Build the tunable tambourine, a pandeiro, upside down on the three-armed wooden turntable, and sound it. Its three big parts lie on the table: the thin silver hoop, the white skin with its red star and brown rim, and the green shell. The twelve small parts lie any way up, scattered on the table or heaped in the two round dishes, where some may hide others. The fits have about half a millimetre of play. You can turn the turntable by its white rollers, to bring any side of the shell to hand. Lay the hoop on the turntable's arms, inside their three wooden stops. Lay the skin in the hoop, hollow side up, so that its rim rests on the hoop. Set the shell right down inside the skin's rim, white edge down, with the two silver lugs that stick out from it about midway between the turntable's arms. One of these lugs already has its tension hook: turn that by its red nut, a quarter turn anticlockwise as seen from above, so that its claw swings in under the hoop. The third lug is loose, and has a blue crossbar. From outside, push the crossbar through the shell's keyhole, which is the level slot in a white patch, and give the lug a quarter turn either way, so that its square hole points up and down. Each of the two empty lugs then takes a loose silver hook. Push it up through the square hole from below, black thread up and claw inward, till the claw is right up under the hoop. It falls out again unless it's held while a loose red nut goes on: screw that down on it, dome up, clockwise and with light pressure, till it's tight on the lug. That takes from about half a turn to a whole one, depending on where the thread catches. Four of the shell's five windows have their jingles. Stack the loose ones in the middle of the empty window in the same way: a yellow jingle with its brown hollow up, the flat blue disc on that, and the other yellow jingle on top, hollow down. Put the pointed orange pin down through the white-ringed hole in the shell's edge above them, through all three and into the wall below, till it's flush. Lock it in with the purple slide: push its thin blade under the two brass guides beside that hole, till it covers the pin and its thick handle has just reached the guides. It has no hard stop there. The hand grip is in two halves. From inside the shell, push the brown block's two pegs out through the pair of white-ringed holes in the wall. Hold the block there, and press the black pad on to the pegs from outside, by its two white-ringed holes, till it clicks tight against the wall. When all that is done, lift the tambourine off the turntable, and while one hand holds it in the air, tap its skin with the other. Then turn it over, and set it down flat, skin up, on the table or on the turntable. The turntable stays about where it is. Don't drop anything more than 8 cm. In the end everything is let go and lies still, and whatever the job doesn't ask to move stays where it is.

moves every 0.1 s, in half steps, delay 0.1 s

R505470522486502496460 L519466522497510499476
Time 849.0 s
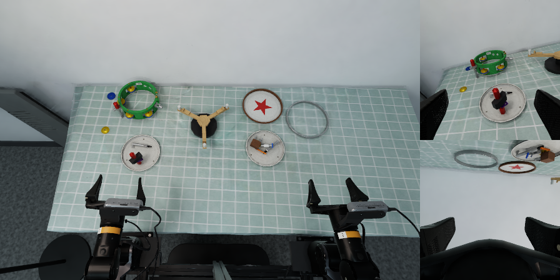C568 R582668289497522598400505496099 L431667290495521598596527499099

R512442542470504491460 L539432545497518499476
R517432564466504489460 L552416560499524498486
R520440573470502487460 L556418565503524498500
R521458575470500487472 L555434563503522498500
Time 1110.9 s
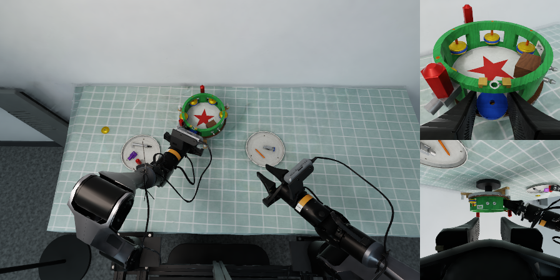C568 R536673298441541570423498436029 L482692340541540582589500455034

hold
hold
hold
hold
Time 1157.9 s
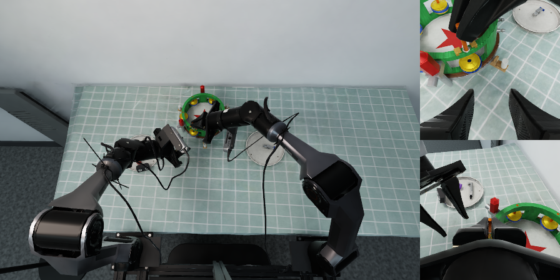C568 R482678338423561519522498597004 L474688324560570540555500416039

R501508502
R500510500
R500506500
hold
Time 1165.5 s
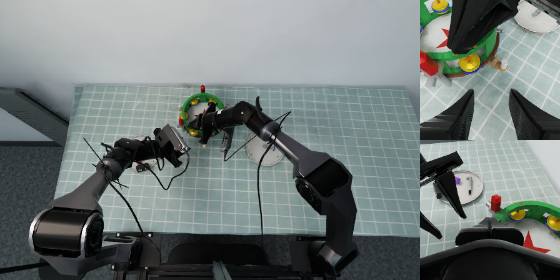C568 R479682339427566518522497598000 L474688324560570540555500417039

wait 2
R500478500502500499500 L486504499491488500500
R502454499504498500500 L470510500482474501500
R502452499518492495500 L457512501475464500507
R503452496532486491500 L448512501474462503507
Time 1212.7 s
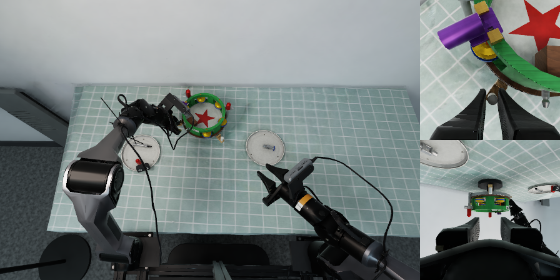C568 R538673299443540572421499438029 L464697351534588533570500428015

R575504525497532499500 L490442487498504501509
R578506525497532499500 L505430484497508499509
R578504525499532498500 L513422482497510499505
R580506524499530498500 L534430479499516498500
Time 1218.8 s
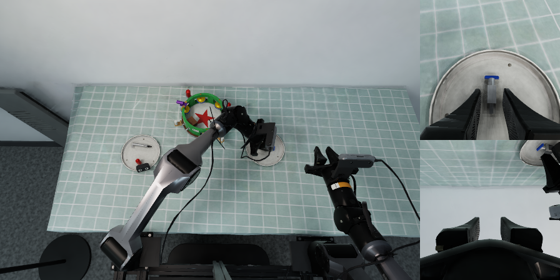C568 R584673315501539592400499501029 L552711331564575483475500403025

L498508501
L498504501
hold
hold
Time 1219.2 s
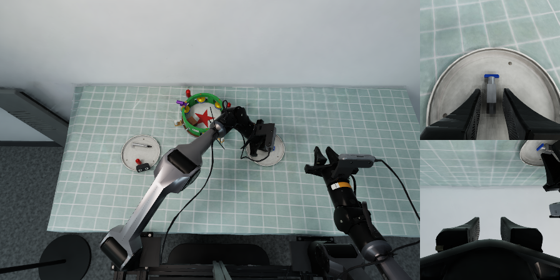C568 R584673315501539592400499501029 L552712331564575483475500403025

hold
L499502503500500500490
L499500503500500500490
L499500503500500500494
hold
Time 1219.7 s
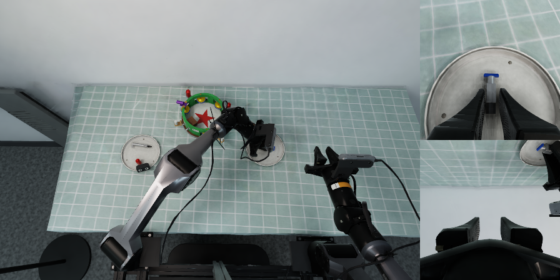C568 R584673315501539592400499501029 L552713331563575483475500403016

L501496502
L501496502
L501496502502500499484
L501496502502500499484
L501496502502500499491
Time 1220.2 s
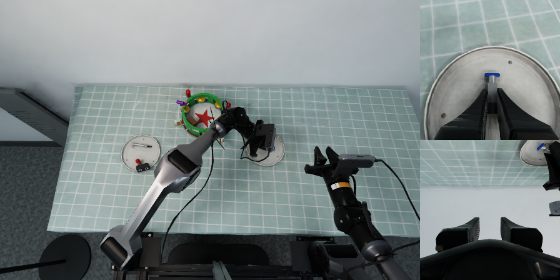C568 R584673315501539592400499501029 L552713331563575483475500403010

L500496500500500500491
L500496500500500500491
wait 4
L500472500
L500446500
L496440500502490508491
L492448498501480518491
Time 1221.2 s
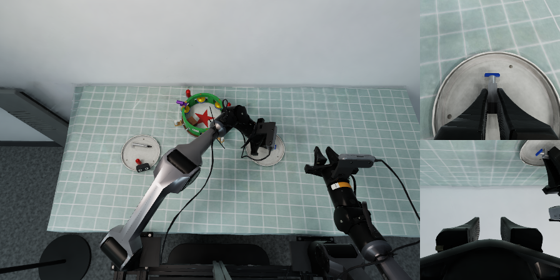C568 R584673315501539592400499501029 L552709332564575485476501403010

L481466495500468525491
L475484489498462529491
L464492488498458529491
L458490491499458528491
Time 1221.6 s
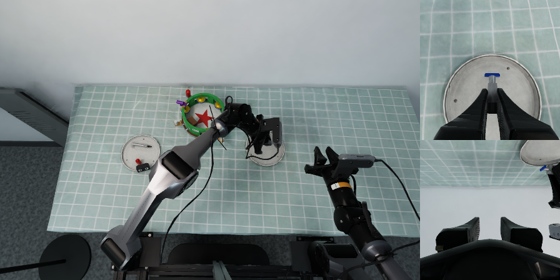C568 R584673315501539592400499501029 L549701331557582494491499400010

L448488492500456525491
L443486493502454524491
L433486491505454522491
L428488490507454521491
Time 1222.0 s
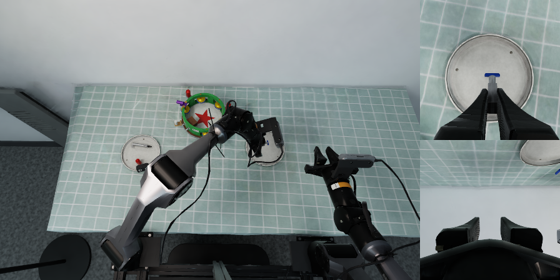C568 R584673315501539592400499501029 L541698330545589506515499401010

L420488487508454518491
L415486487509452516491
L412486489511454512491
L412486489513456511491
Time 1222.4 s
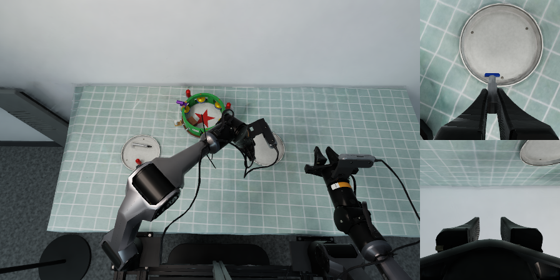C568 R584673315501539592400499501029 L528695327532593519539505408010

L434492493511468508491
L434492493512470505491
L427492492513468502491
L434492493513472502491
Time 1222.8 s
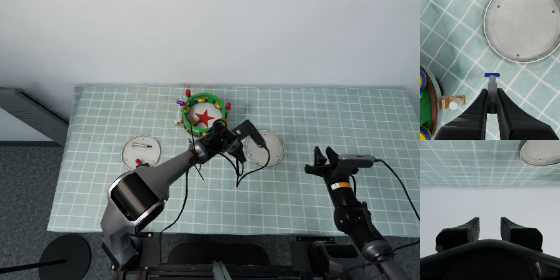C568 R584673315501539592400499501029 L516693325523593530557512419010

L431492495513470499491
L424492494515468498491
L432494497512470498491
L428492499515468494491
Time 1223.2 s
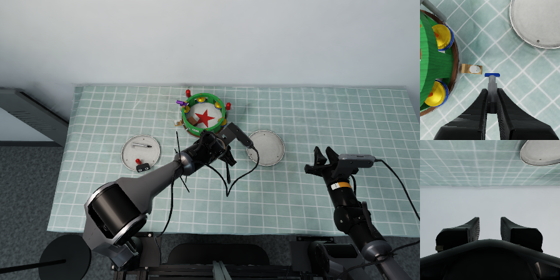C568 R584673315501539592400499501029 L504691323517590539570517430010

L422492500516468491491
L434494500514474492491
L435494502515472490491
L437494503516472487491
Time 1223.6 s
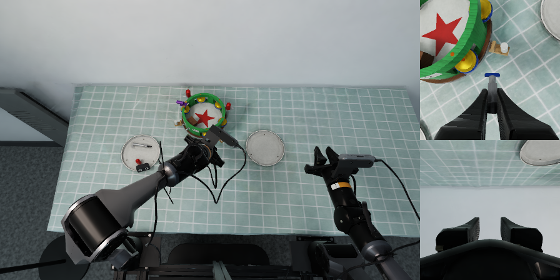C568 R584673315501539592400499501029 L493690322513587548581518445010

L447496504514476488491
L454498507512476484491
L459498509511478483491
L464498509511478483491
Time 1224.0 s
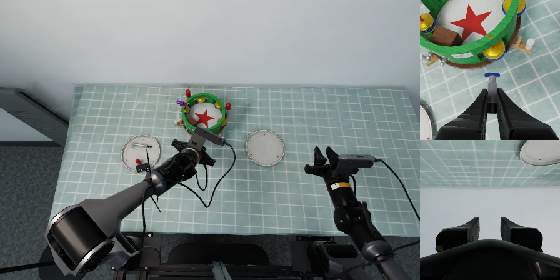C568 R584673315501539592400499501029 L485689323512582556590515458010

L470498512510478481491
L479500516509480479491
L484502516508482477491
L491502509506488485491
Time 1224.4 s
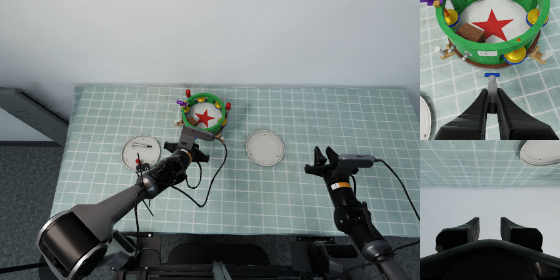C568 R584673315501539592400499501029 L480688325513577562596507471010

L499502510502494492491
L502502512502498495491
L504504516
L506504515
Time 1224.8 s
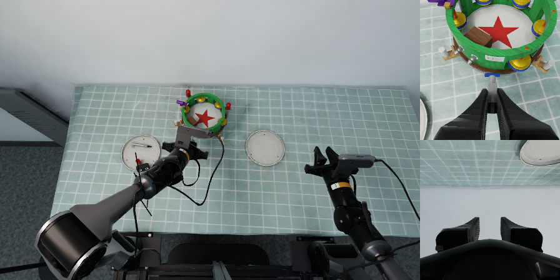C568 R584673315501539592400499501029 L479687326515575564597501476010

L504504511
L503506505
L502506503
L502508503
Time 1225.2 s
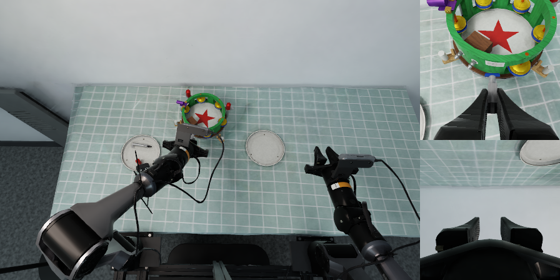C568 R584673315501539592400499501029 L480687328515575564597500477010

L502508503
L501506502
hold
hold
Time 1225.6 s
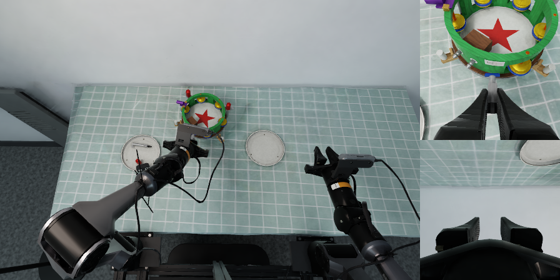C568 R584673315501539592400499501029 L480688328515575564597500476010

hold
L501500502499498498491
L502498503499496498491
L503498505
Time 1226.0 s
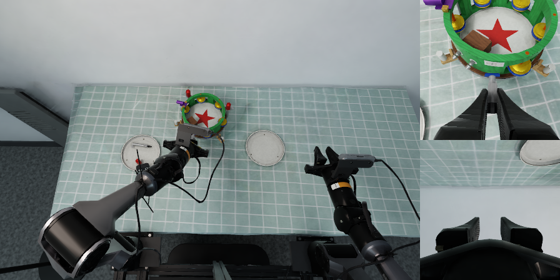C568 R584673315501539592400499501029 L480688328516575564597501475010

L503500505499494498491
L499500503499494498491
L497502502497492499491
L497502502
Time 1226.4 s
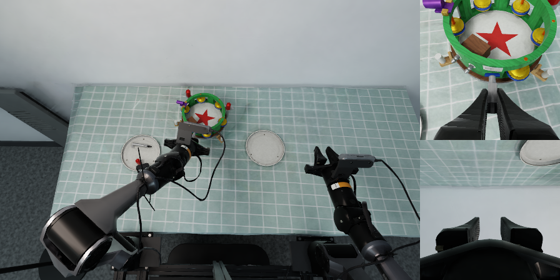C568 R584673315501539592400499501029 L481688329516575565597499477010

L497502502
L496502500
L495502498
L495502498
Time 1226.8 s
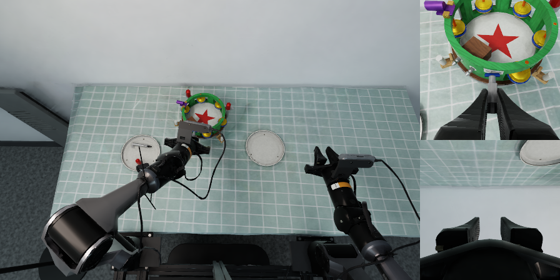C568 R584673315501539592400499501029 L481687330515575565598500478010

L496502500
L496502500
L497502499
L497504499
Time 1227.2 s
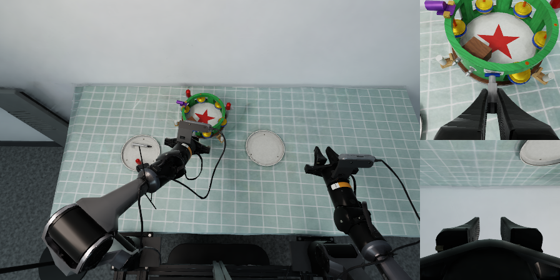C568 R584673315501539592400499501029 L481687330515575565598499479010

L497502499
L497502499
hold
hold
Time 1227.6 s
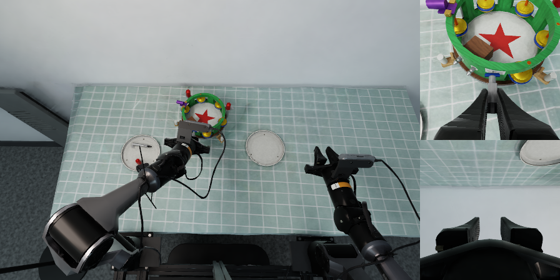C568 R584673315501539592400499501029 L480688330514575564598500479010

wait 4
L501500502
hold
hold
hold
L501500502
L504500503
hold
hold
hold
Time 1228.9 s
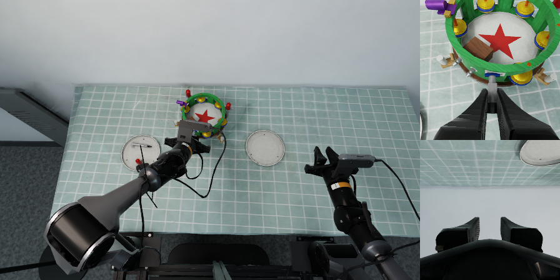C568 R584673315501539592400499501029 L481688331514575564598500480010

hold
L503500501
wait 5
L503500498
L505500497
L506500499
hold
hold
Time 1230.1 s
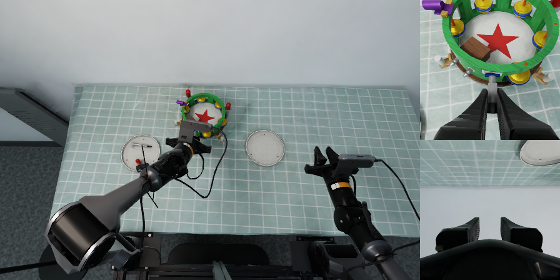C568 R584673315501539592400499501029 L481688331513576564598500479010

hold
L501500502501502497491
hold
L500500504
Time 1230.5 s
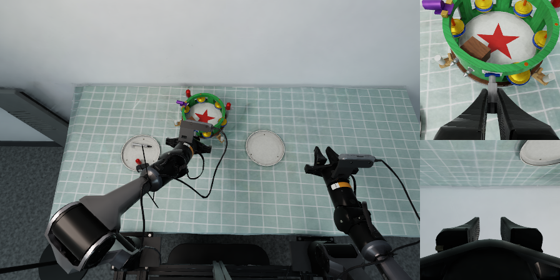C568 R584673315501539592400499501029 L481688331513576564598500479010

L502500503502506499491
L502500503502506499491
L500500500500500500491
hold
hold
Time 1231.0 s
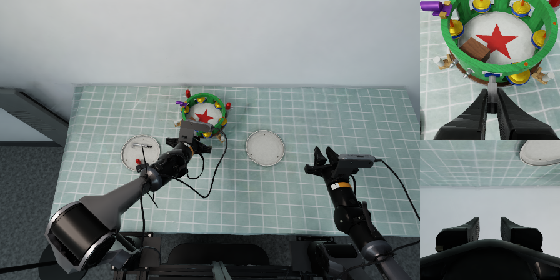C568 R584673315501539592400499501029 L482688331514575564598500479010

hold
L497500502500502500491
L497500502500504500491
L498500501501508502491
L498500501500508500491
L498500501500510500491
L497500499501510497491
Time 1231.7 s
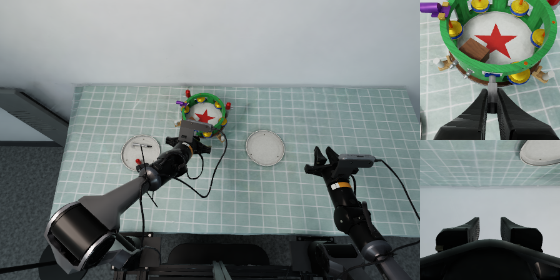C568 R584673315501539592400499501029 L482688331515576564597501476010

L497500499501510497491
L497500499501510497491
L499500498500508500491
L499500498500510500491
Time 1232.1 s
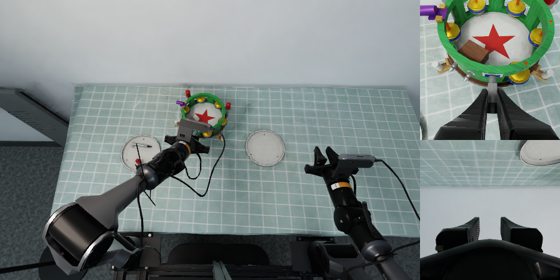C568 R584673315501539592400499501029 L481688331519575563596500471010

L498500497500510500491
L498500497500510500491
L500500496500506500491
L500500496
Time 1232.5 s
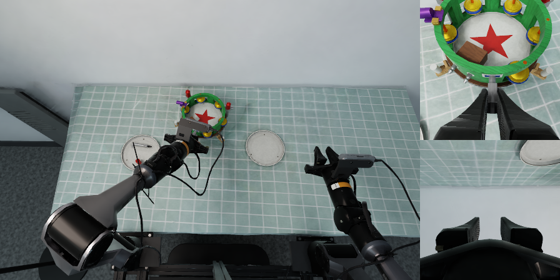C568 R584673315501539592400499501029 L481688332521576562594500467010

L499500494
L497500495
L498502497
L498502497
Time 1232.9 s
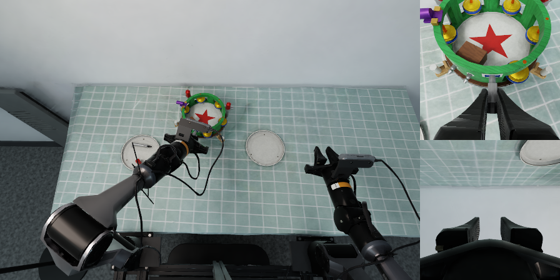C568 R584673315501539592400499501029 L481688331522576562594500466010

hold
hold
hold
hold
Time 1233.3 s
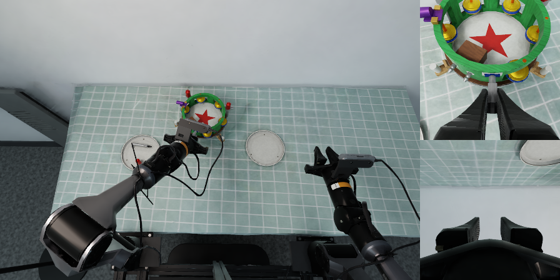C568 R584673315501539592400499501029 L481688331522576562594500466010

hold
hold
L500500500
hold
L501498502
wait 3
L500498504
L500498504
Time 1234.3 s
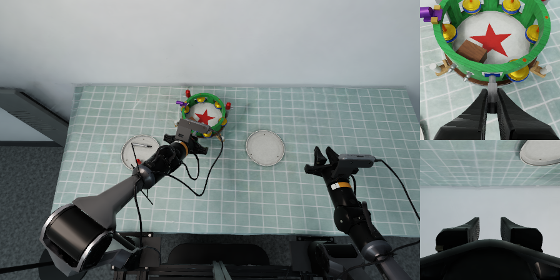C568 R584673315501539592400499501029 L481688331522576562594500466010

L500498504
L502498503
L503500505
L503500505
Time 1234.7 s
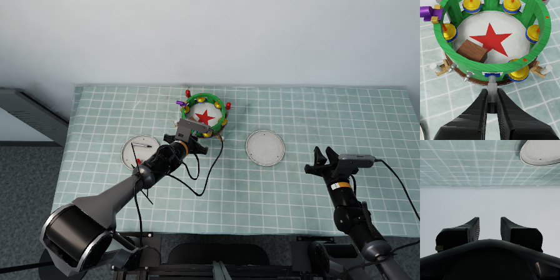C568 R584673315501539592400499501029 L481688331522576561594500466010

L503500505
L503500505
L503500505
L503500505
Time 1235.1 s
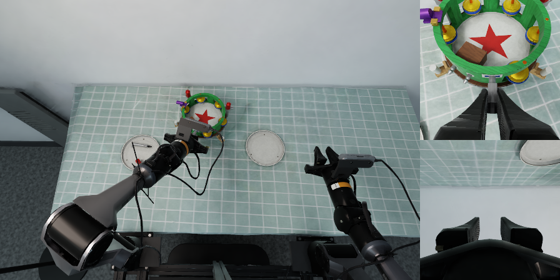C568 R584673315501539592400499501029 L481688332522576561594500466010

L503500505
L503500505
L503500505
L503500505
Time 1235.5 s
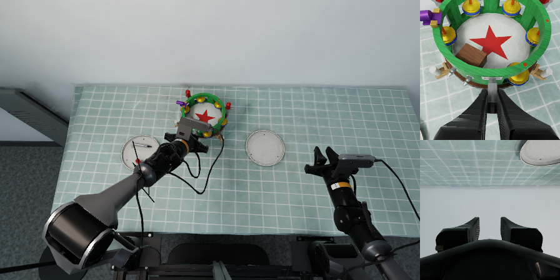C568 R584673315501539592400499501029 L481688332522576561594500466010

L503500505
L503500505
L503500505
L503500505
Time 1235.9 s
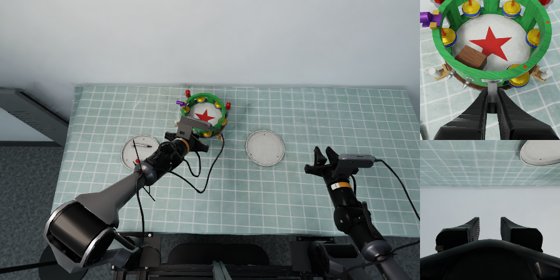C568 R584673315501539592400499501029 L482688333522576561594500466010

L503500505
L502500503
hold
hold
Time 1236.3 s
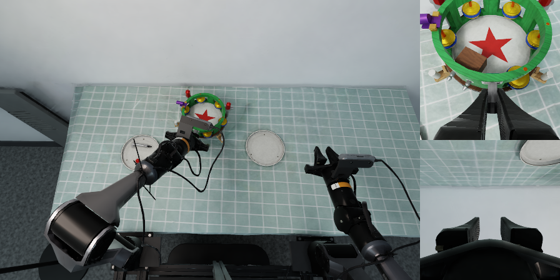C568 R584673315501539592400499501029 L482688334522576561594500466010

hold
L503500501
L502500503
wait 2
L502500503
L502500503
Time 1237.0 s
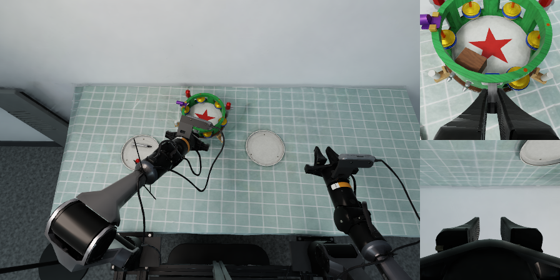C568 R584673315501539592400499501029 L482688334522576561594500466010

L500500500
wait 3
L500500500503500510491
L501500497506500519491
L499500498508500527491
